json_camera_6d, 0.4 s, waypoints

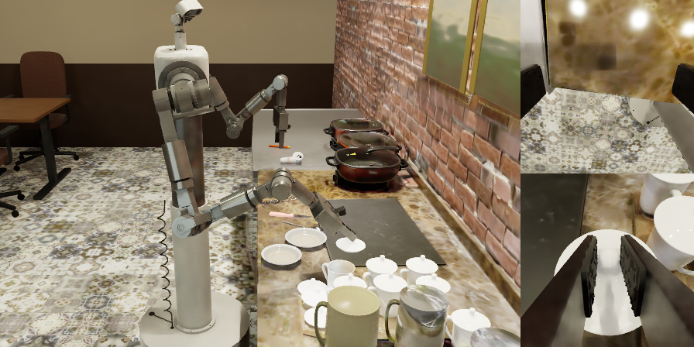R 301 204 1673, 74 61 29, 8 34 -94, 16. L 96 -155 2570, -3 94 34, 16 34 -93, 94. Base. Head -25 49. Camera 922, 0 -94 -34
{"right": {"position": [0.301, 0.204, 1.673], "rotation": [0.673, -0.712, -0.201, 0.080, 0.340, -0.937], "gripper": 0.016}, "left": {"position": [0.096, -0.155, 2.570], "rotation": [0.987, -0.026, 0.158, 0.157, 0.341, -0.927], "gripper": 0.094}, "base": [0.000, 0.000, 0.000], "head": [-0.436, 0.848]}

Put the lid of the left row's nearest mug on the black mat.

{"right": {"position": [0.354, 0.179, 1.795], "rotation": [0.665, -0.729, -0.165, 0.143, 0.341, -0.929], "gripper": 0.000}, "left": {"position": [0.097, -0.155, 2.570], "rotation": [0.987, -0.026, 0.158, 0.157, 0.341, -0.927], "gripper": 0.094}, "base": [0.000, 0.000, 0.000], "head": [-0.434, 0.848]}
